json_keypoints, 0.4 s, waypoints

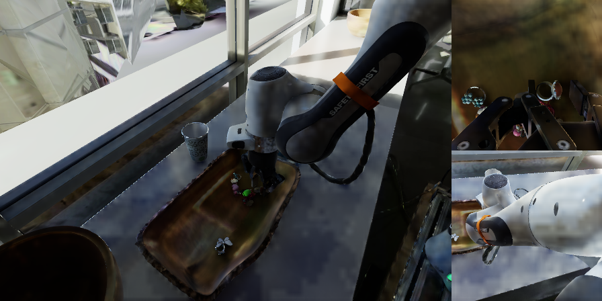R 462 186 32, 0 -1 -100, -99 14 0, 42. Camera 203 568 574, 54 -53 -66, -72 -69 -4
{"arm": {"points": [462.4, 186.8, 151.8, 492.9, 181.6, 31.7, 431.2, 190.1, 31.8]}}

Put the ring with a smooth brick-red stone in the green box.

{"arm": {"points": [465.7, 184.0, 146.1, 496.0, 179.6, 25.9, 434.2, 187.6, 26.2]}}
